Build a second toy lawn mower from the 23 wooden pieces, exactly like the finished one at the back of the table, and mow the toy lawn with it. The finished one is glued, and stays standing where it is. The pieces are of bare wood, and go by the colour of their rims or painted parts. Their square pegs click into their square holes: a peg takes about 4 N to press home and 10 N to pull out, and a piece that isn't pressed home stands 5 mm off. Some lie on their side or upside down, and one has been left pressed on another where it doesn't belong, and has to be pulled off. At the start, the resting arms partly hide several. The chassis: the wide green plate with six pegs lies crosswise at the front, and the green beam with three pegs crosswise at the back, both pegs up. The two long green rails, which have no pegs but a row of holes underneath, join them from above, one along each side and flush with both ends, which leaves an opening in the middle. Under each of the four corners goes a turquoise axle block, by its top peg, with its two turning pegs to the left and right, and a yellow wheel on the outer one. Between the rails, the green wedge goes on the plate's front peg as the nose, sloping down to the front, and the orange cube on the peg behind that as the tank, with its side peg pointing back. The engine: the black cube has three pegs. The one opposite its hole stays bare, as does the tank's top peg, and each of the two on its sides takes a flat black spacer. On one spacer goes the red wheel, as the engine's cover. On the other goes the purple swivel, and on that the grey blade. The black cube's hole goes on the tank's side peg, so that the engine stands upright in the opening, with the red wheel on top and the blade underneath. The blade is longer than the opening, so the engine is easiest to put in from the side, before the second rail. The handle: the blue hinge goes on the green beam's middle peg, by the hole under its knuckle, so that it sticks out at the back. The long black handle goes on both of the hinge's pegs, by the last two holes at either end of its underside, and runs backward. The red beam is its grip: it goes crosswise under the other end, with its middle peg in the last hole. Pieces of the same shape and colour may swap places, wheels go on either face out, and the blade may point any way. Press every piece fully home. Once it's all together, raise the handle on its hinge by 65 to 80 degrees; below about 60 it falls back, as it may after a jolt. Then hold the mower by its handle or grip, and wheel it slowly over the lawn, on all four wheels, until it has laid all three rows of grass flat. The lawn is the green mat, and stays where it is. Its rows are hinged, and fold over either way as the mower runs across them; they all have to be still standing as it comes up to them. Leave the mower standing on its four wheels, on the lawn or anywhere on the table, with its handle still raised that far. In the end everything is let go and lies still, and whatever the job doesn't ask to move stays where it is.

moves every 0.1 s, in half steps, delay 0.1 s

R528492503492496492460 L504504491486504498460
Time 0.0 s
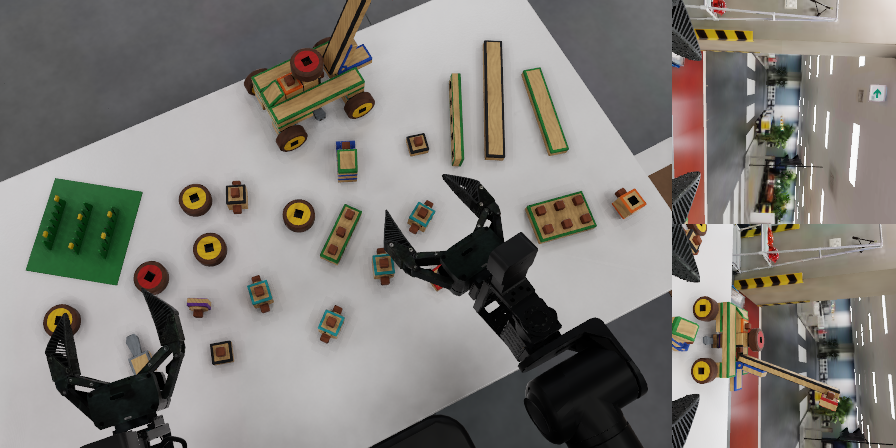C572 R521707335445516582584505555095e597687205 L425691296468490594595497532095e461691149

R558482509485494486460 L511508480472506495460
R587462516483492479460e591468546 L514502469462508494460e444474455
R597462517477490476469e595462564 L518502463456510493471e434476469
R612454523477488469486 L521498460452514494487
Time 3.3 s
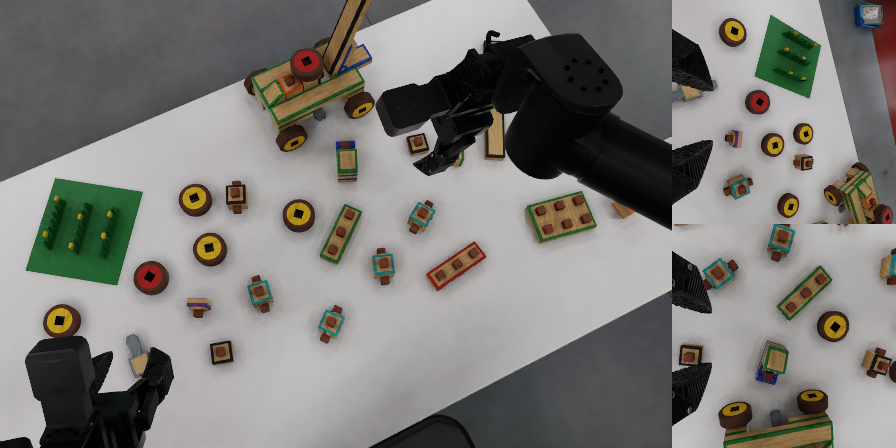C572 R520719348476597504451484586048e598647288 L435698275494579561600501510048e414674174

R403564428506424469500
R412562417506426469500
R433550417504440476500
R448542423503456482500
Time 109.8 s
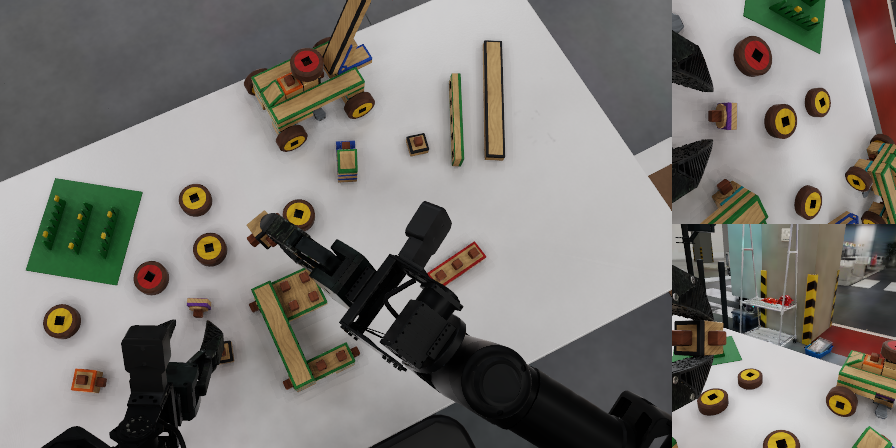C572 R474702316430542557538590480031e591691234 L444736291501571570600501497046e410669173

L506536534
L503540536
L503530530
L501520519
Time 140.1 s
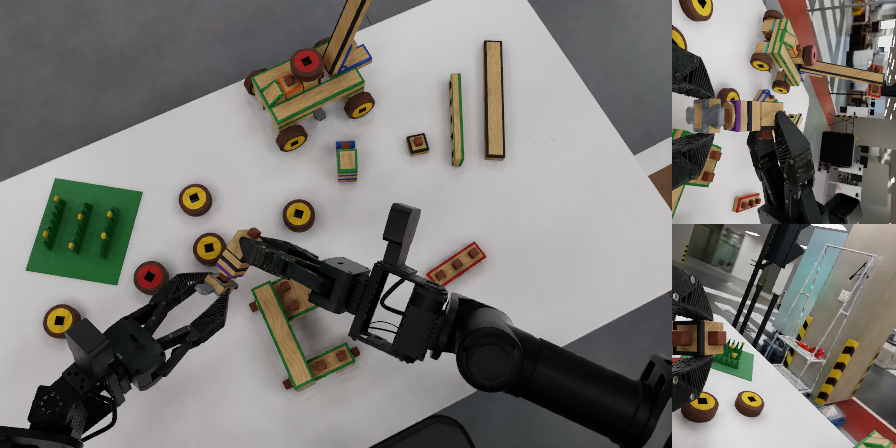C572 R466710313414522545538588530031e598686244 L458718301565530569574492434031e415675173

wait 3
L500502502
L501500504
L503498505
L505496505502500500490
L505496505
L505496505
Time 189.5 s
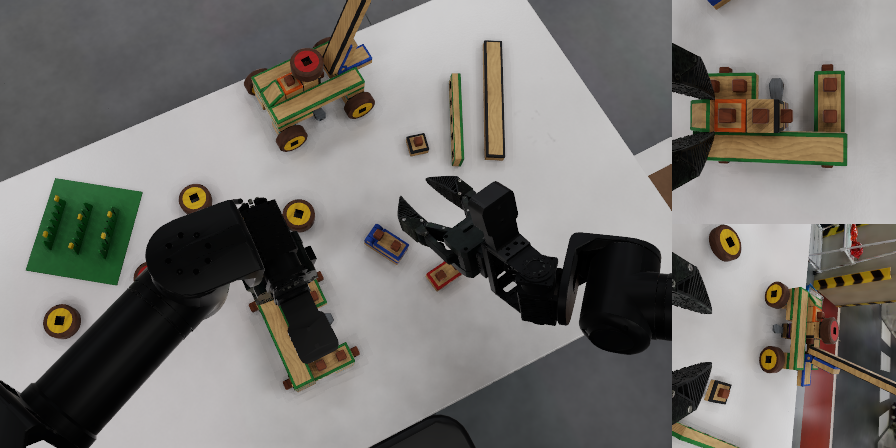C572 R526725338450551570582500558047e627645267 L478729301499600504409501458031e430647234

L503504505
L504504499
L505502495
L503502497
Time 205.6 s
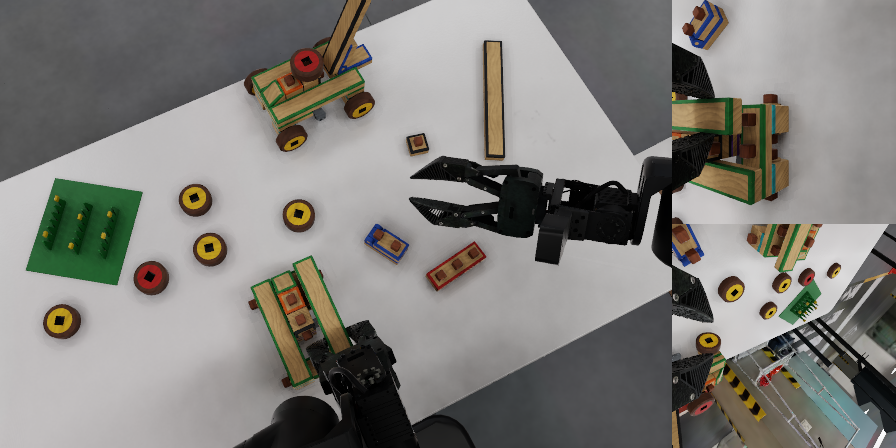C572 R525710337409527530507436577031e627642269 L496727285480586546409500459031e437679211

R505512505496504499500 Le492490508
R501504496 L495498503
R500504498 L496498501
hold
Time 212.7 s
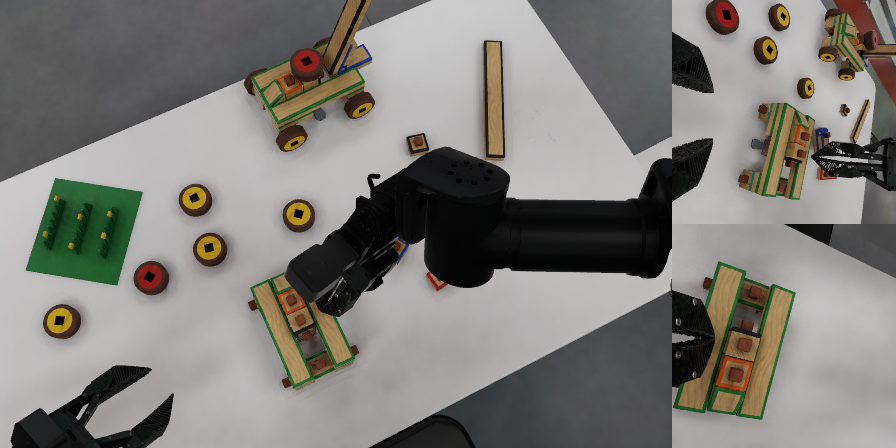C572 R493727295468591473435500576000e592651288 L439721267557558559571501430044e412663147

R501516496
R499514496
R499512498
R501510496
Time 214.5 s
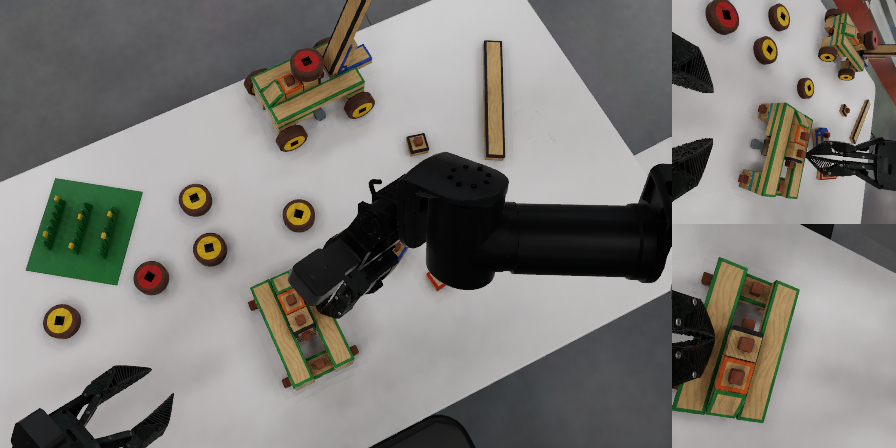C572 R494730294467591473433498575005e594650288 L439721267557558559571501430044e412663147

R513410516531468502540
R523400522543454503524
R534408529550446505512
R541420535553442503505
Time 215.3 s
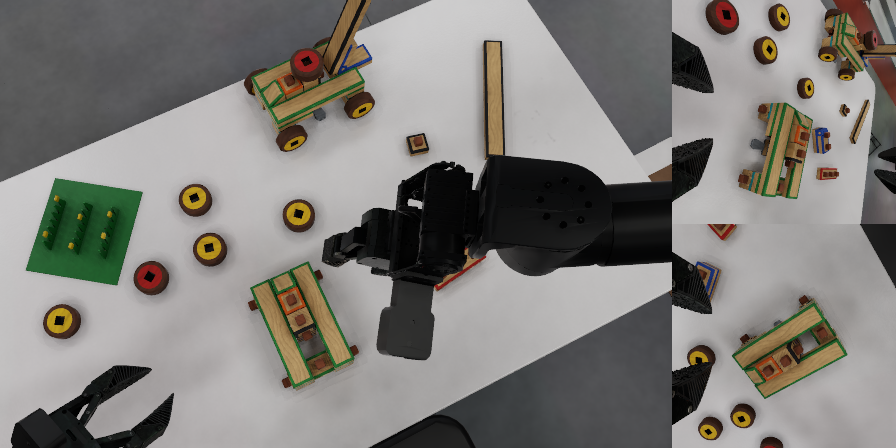C572 R505702306468594514405468498047e610632286 L439721267557558559571501430044e412663147

R551526534549444500500
R548540531549444500500
R551566528550446498500
R550584523548446498500
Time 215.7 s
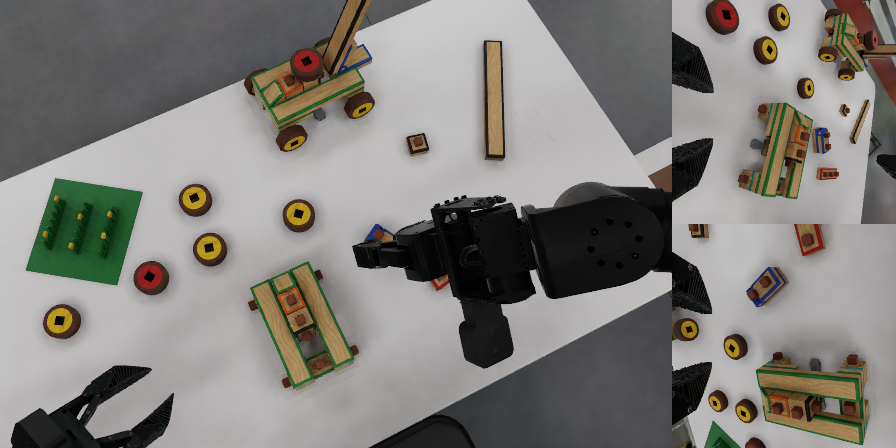C572 R512708315456583534417477449047e621630279 L439721267557558559571501430044e412663147

R548604514542450498500
R548614514537454499500
R541608509528466497500
R536598505517478496500
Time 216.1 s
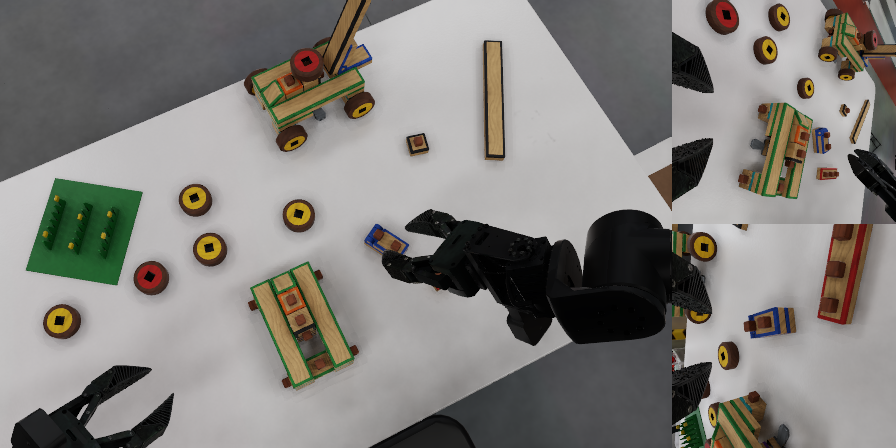C572 R520727319443572540439497421047e626633274 L439721267557558559571501430044e412663147

R515556498508488500500e498528491
R508526494e502516492
R499504496
hold
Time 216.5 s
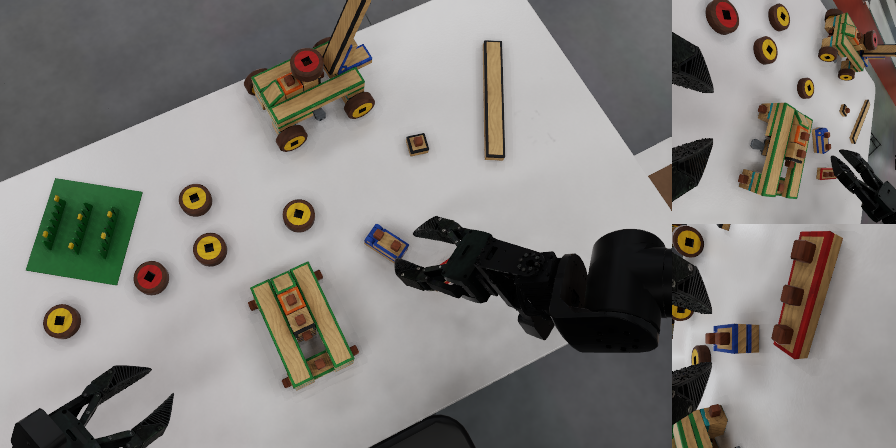C572 R522733319441570540443500418047e626636272 L439721267557558559571501430044e412663147

R499502496
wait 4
R486514507
R474528514499498498500
R468536521
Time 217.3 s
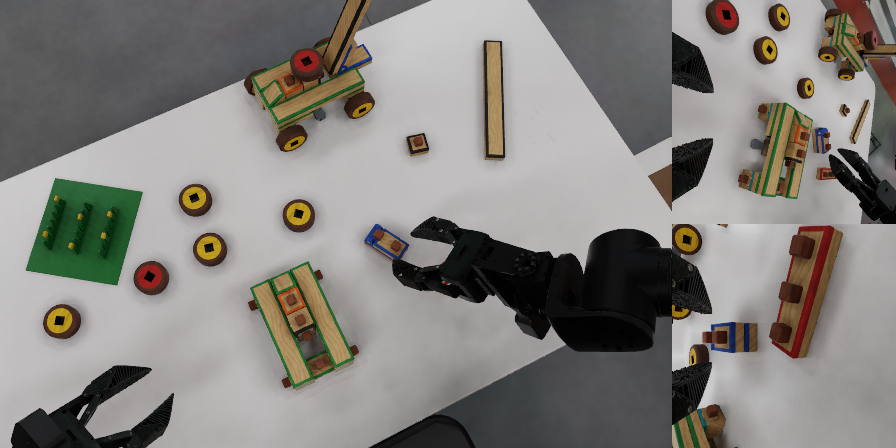C572 R520737320441571539444500417047e623638274 L439721267557558559571501430044e412663147

R467536523
R475528518
R483520510
R492512506
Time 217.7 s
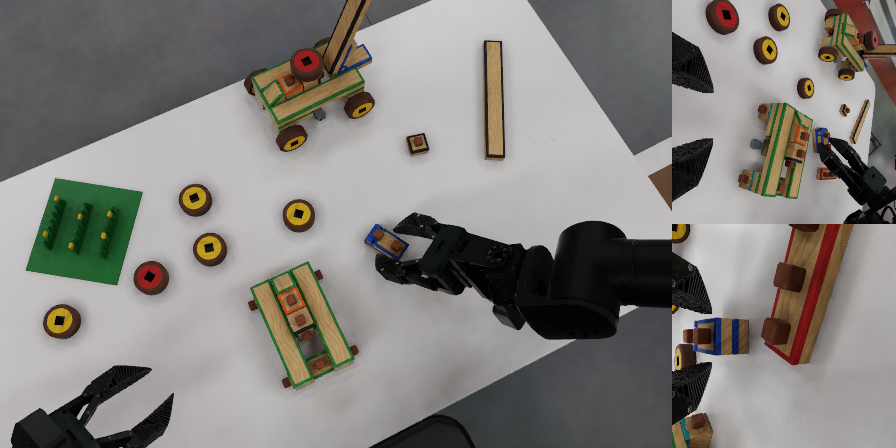C572 R515742323442571539444500417047e618643277 L439721267557558559571501430044e412663147

R495506505
R500502502500502500460
R500502502500502500460
R500500500500500500461
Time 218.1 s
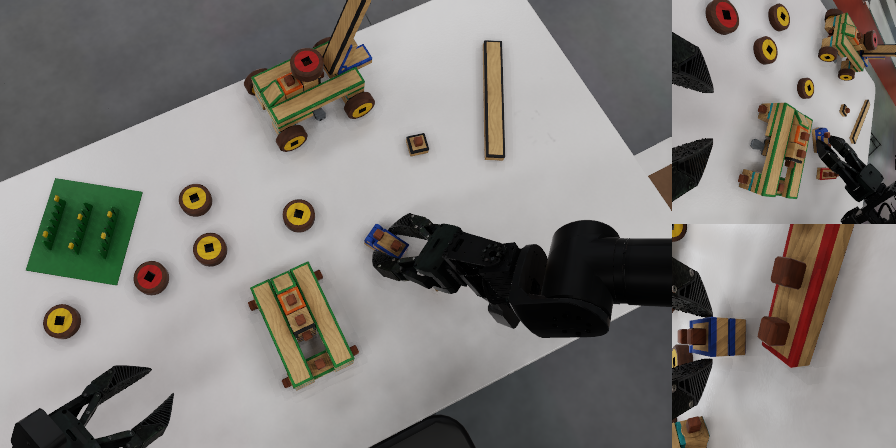C572 R514743324442571539444500417031e617644278 L439721267557558559571501430044e412663147

R500500500500500500470
R502500500500500500470
R502500500500500500470
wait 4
R499466498500504500490
R495432495500506500490
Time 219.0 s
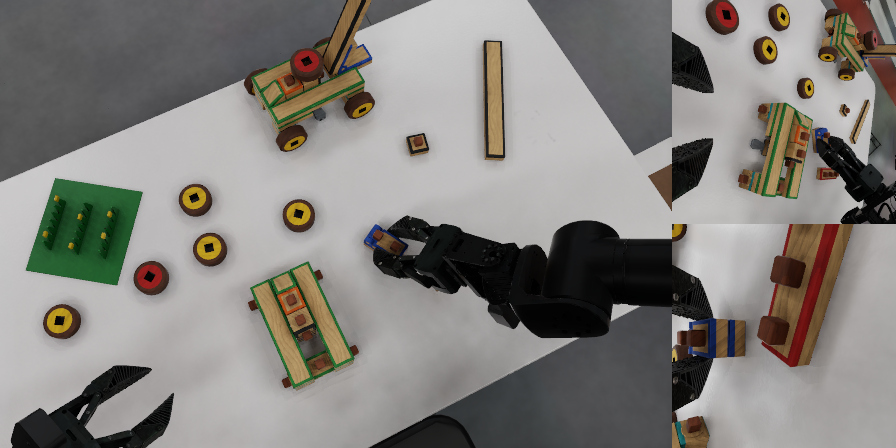C572 R515742323443572540443500418031e618643278 L439721267557558559571501430044e412663147

R471410468501516502490
R453410442501526502490
R430422403497526503490
R422430393500526502490
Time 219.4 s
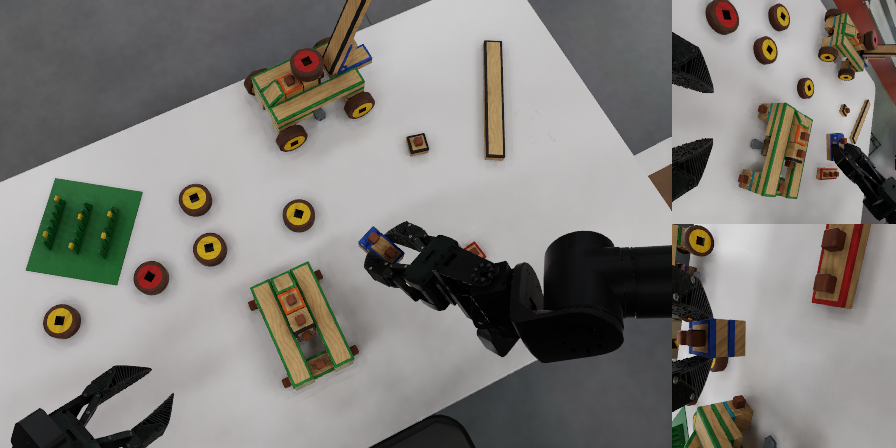C572 R509725315452572550429501430031e616643279 L439721267557558559571501430044e412663147

R415440381499526504490
R412446376497526503490
R419464374495526503490e383612497
R423476375497526505490e371620473
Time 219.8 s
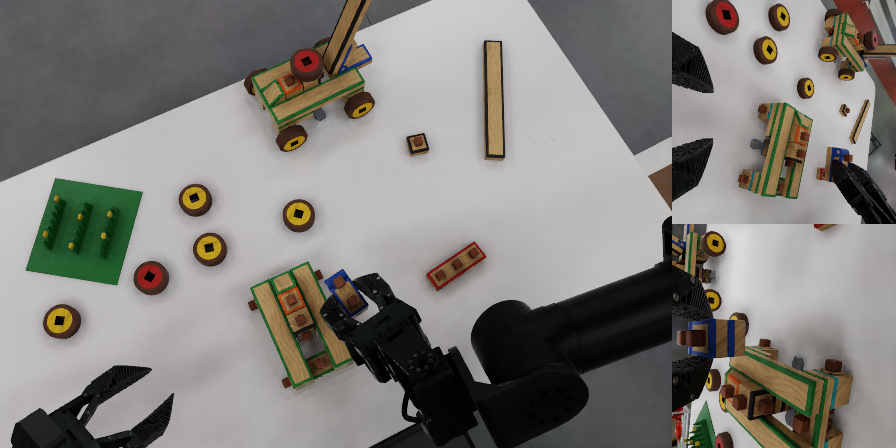C572 R495715294464571561415503447031e601657281 L439721267557558559571501430044e412663147

R454516397495520505490
R477548420495512503490
R500542459498508500490
R499518479
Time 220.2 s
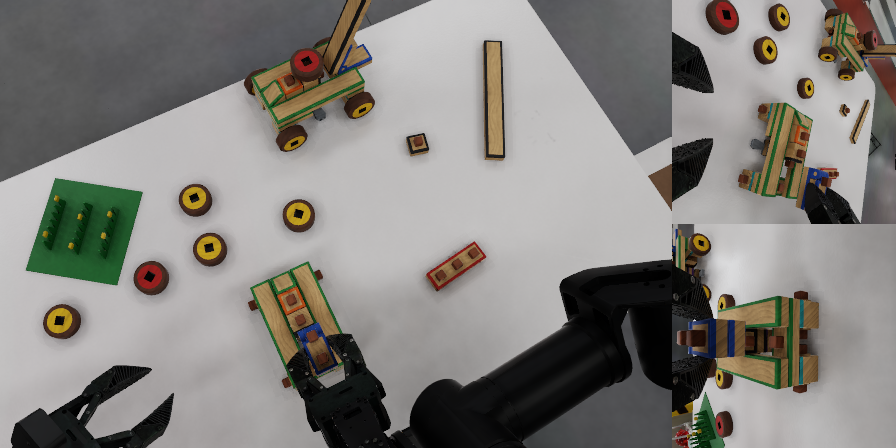C572 R490719279470571563410500457031e587671275 L439721267557558559571501430044e412663147

hold
hold
hold
R505510489
R512522476498498500490
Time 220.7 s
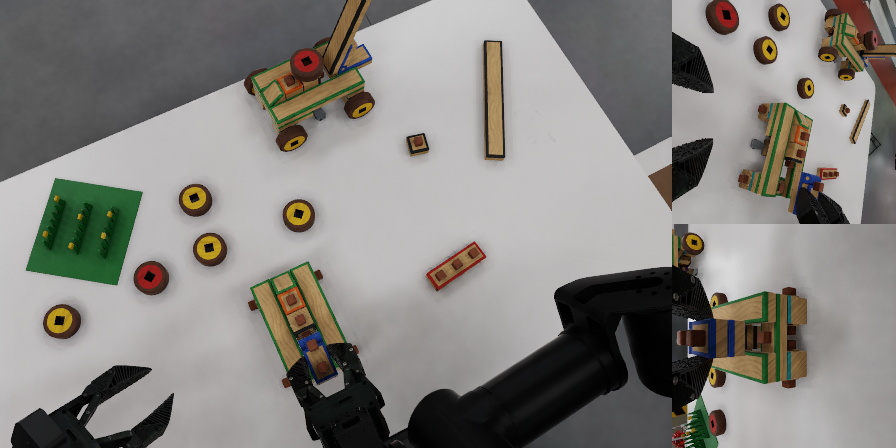C572 R490720278470571564409499458031e587673274 L439721267557558559571501430044e412663147

R513530472
R511528482
R506526491e508516477
R503528495e508518475
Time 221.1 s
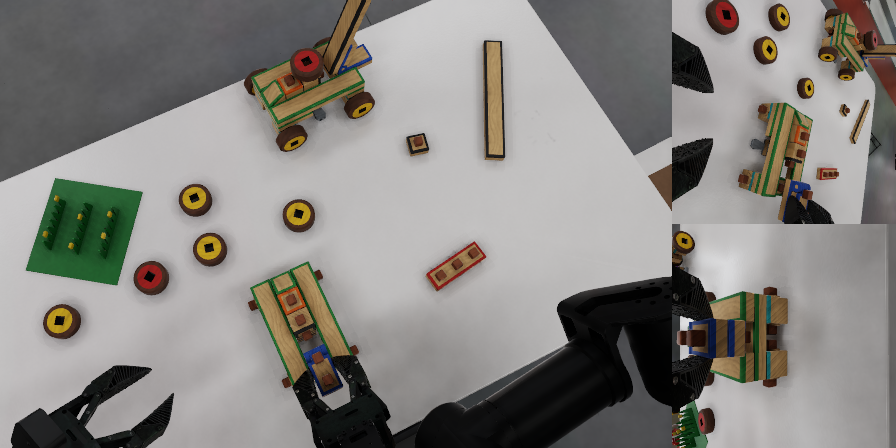C572 R491725274469571563410499457031e588675271 L439721267557558559571501430044e412663147

R502518499
R502508500
hold
hold
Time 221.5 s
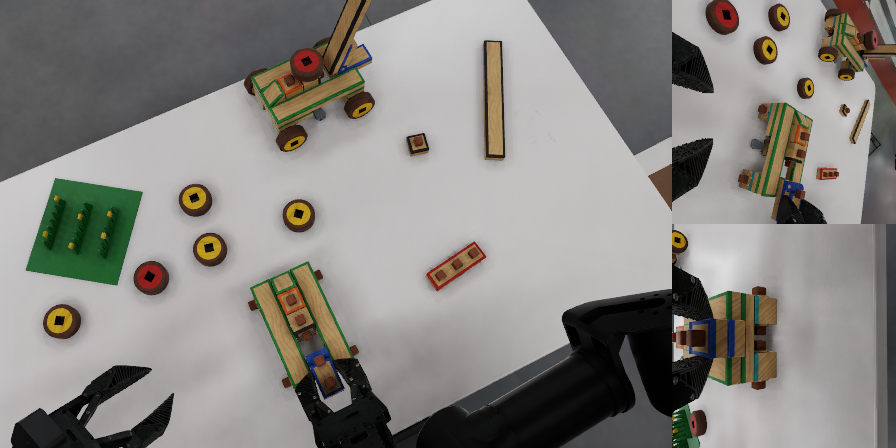C572 R492727274470572563410499457031e590676269 L439721267557558559571501430044e412663147

hold
R500502500
R500506502502500500490
R500506502
R500508498
R500506498
R500508498e504510485
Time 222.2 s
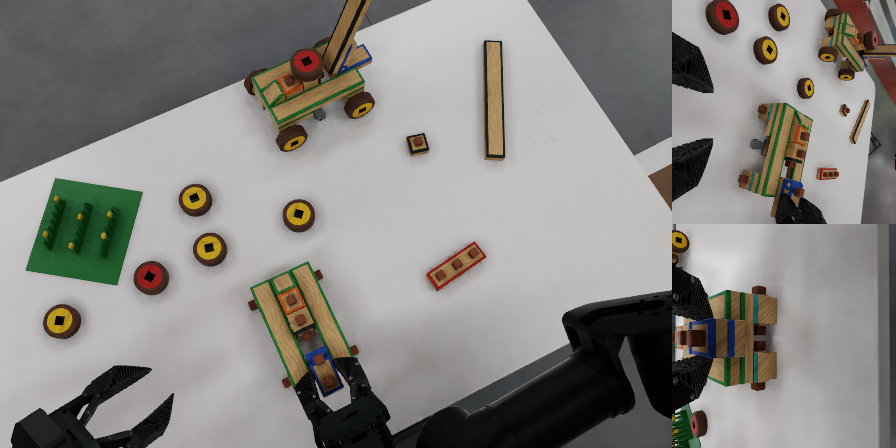C572 R491728275469571564410499457031e590677268 L439721267557558559571501430044e412663147

R501510496e504512483
R500500500500500500490
hold
hold
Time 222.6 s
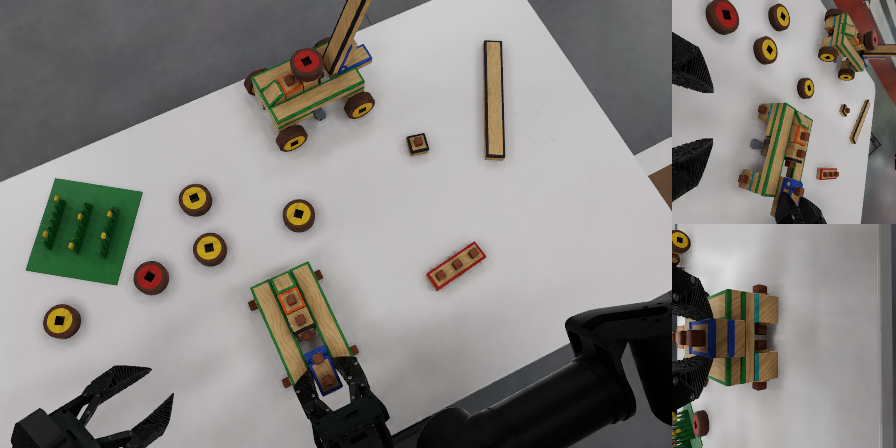C572 R491728275469570564410499457031e591678266 L439721267557558559571501430044e412663147

hold
R503502495
R507502489
R506502491
R506506493
R504506501e508506486
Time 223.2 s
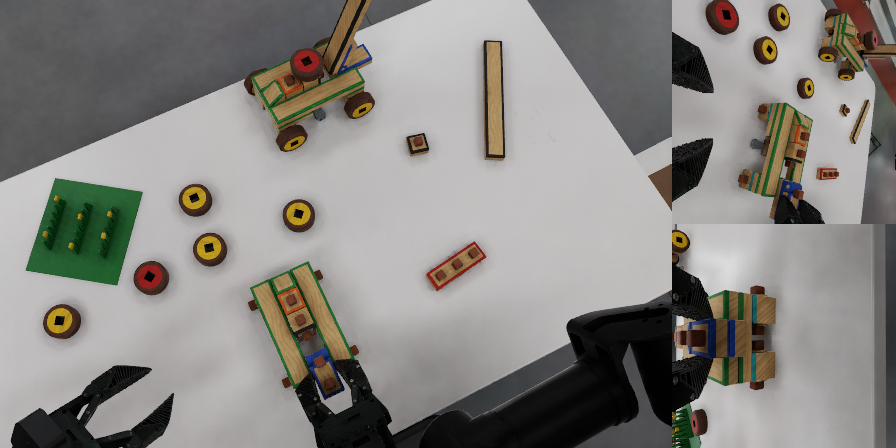C572 R492728274469570564410499457031e591678266 L439721267557558559571501430044e412663147

R501506504e508508486
R500506502
R496506499
R499506496
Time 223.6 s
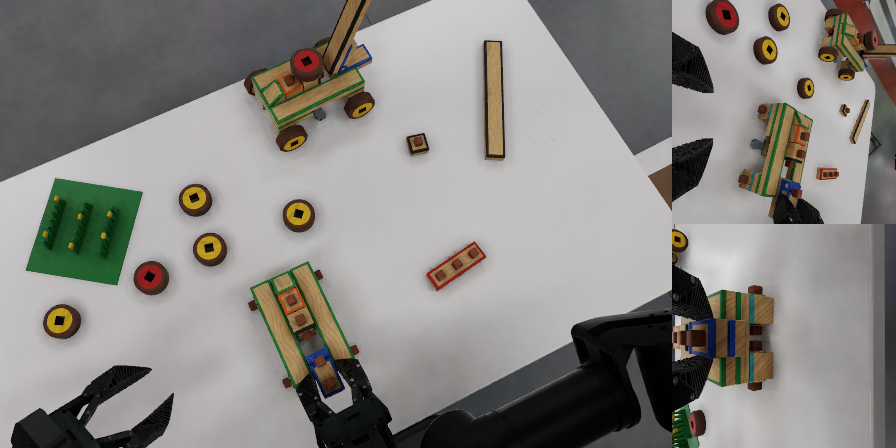C572 R492729274469571564410500457031e592679264 L439721267557558559571501430044e412663147

R501506494
R501508496
R502508499e506506485
R502506499e505506487
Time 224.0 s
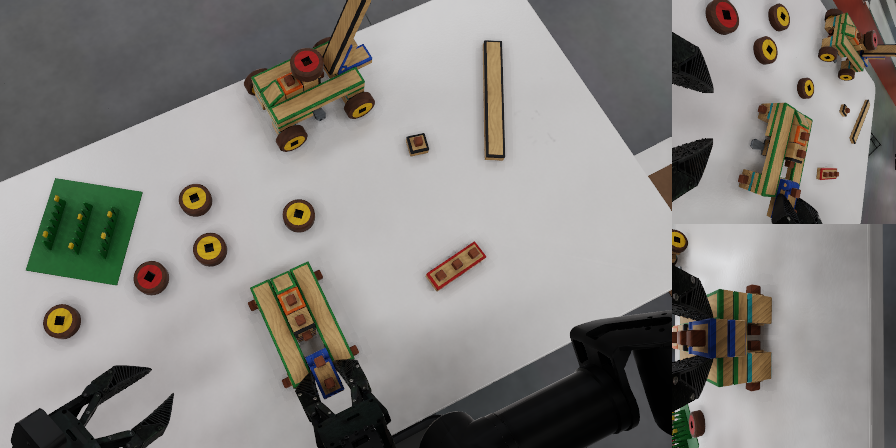C572 R492730274469570564410499457031e592679263 L439721267557558559571501430044e412663147

R502504499
hold
hold
R500500500
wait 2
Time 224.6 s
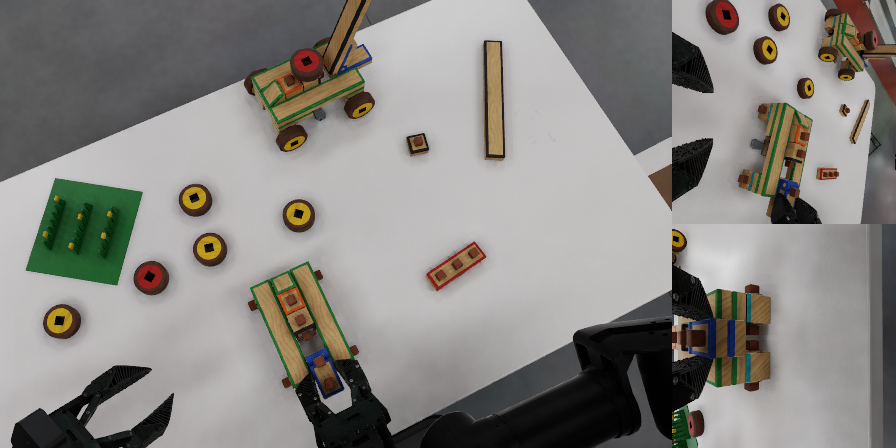C572 R492730274469570564410499457031e592680262 L439721267557558559571501430044e412663147

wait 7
R500504500
R500506498
R502508499
R502510499e504510483
R502512499e505510481
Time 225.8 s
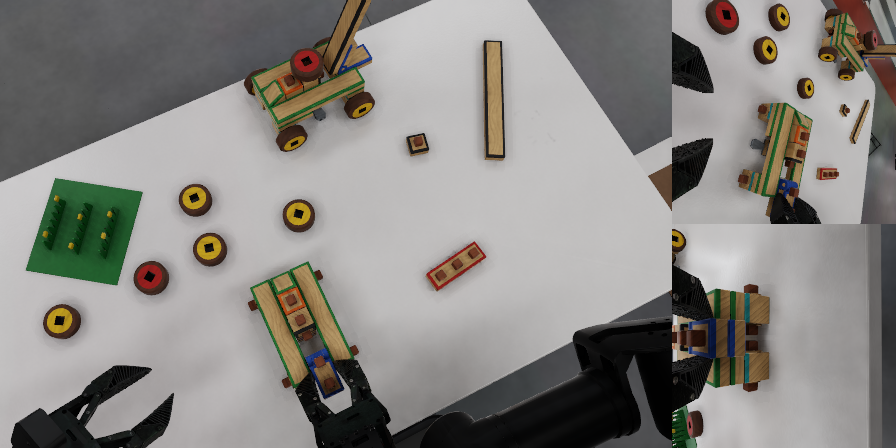C572 R492730274469570564410499457031e593680262 L439721267557558559571501430044e412663147

R500500500
hold
hold
hold
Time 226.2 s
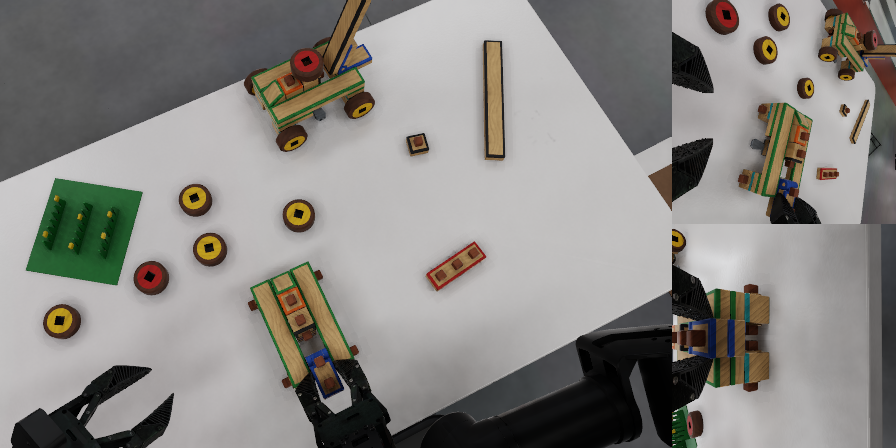C572 R492730274469570564410499457031e593681260 L439721267557558559571501430044e412663147

hold
R500502500502500500515
R500502500502500500515
R500502498500500500514
R500500498500500502507
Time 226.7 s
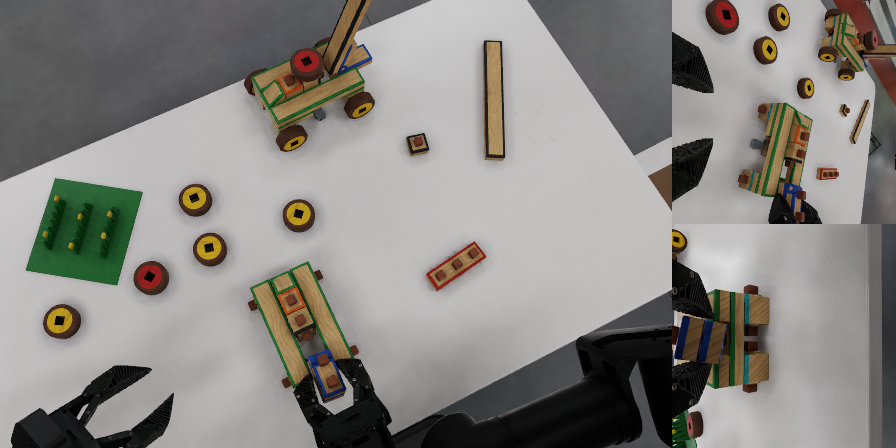C572 R492731274469570564410500457043e593681260 L439721267557558559571501430044e412663147

R502490492
R507484487
R504488491e506506485
R500494498e505506487
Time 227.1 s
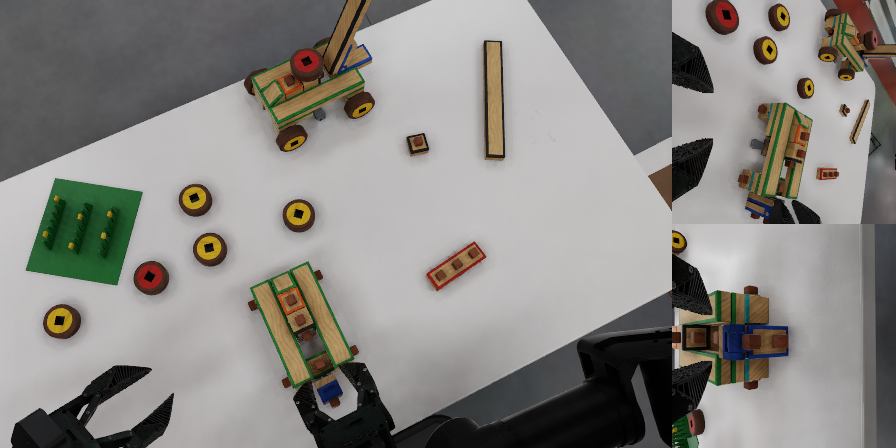C572 R493729272469570564410499456045e594681259 L439721267557558559571501430044e412663147

hold
R498496501
hold
hold
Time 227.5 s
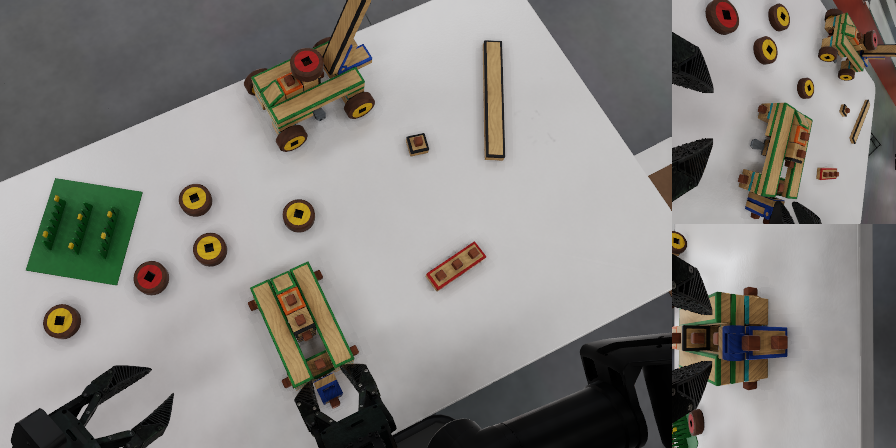C572 R493729272469570564410499457045e594682258 L439721267557558559571501430044e412663147

hold
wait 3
R506488483486500492500
R511478466471500486500
R505462464468498488500
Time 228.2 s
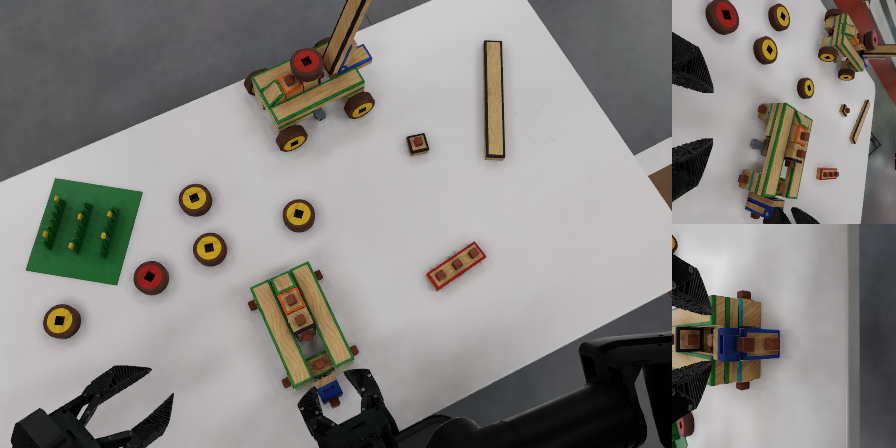C572 R495728268473579556410500457045e593681259 L439721267557558559571501430044e412663147

R507462467471498486500
R502474484484500492500
R496486501
hold
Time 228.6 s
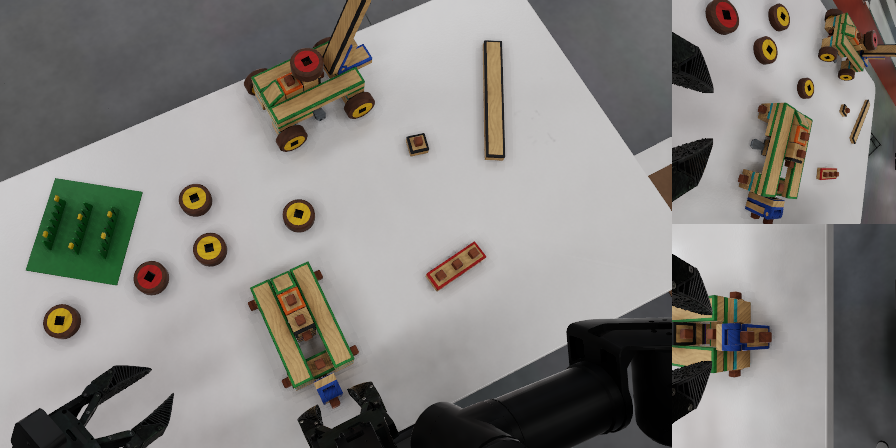C572 R495723264478587544410499456045e590681262 L439721267557558559571501430044e412663147

hold
hold
R498518510
R493538519
R493550527
